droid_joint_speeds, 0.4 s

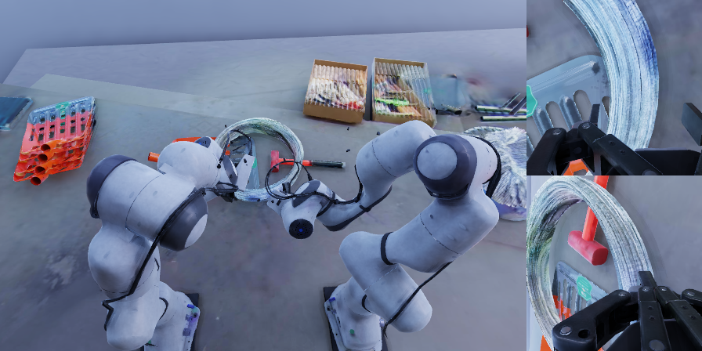R joints -61 31 84 -162 -136 127 35, 413 -115 85, 76 3 -65, -63 -19 -75, 0. L joints -85 14 55 -144 -58 155 -51, 435 76 82, 11 -26 -96, -93 30 -19, 79. Camera -188 -17 1093, 56 -1 -83, -4 -100 -2

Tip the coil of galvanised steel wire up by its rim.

[0.02, -0.02, 0.00, -0.06, -0.32, -0.03, 0.34, 1.00, 0.00, 0.00, 0.00, 0.00, 0.00, 0.00, 0.00, 0.10]
